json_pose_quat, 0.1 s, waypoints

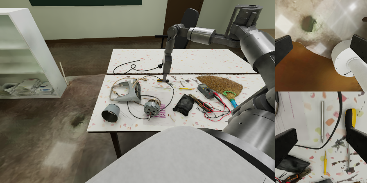R 523 -635 110, 0 0 -100, 70 -71 0, 80. L 483 432 50, 1 -1 -100, 0 -100 1, 94. Base. Head -36 42. Camera 47 -35 626, 60 -44 -67, -59 -81 1
{"right": {"position": [0.523, -0.635, 0.110], "rotation": [0.000, 0.925, 0.380, -0.002], "gripper": 0.080}, "left": {"position": [0.483, 0.432, 0.050], "rotation": [0.007, 1.000, 0.000, 0.007], "gripper": 0.094}, "base": [0.000, 0.000, 0.000], "head": [-0.627, 0.733]}

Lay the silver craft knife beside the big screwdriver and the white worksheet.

{"right": {"position": [0.525, -0.634, 0.190], "rotation": [0.001, 0.925, 0.380, -0.001], "gripper": 0.094}, "left": {"position": [0.483, 0.433, 0.050]}, "head": [-0.623, 0.732]}
